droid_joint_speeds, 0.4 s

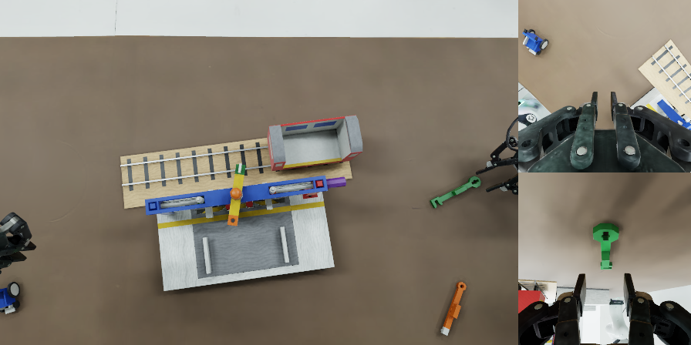R joints 112 -62 -115 -82 -16 86 62, 562 -521 61, -31 64 -71, -90 -44 0, 40. L joints -3 -26 -1 -130 -1 104 -54, 416 402 259, 0 0 -100, 80 -61 0, 19. Camera 454 15 873, 15 -1 -99, 0 -100 1

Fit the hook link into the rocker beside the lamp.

[-0.06, 0.01, 0.00, -0.20, -0.01, 0.16, 0.02, 0.55, 0.00, 0.00, 0.00, 0.00, 0.00, 0.00, 0.00, 0.78]
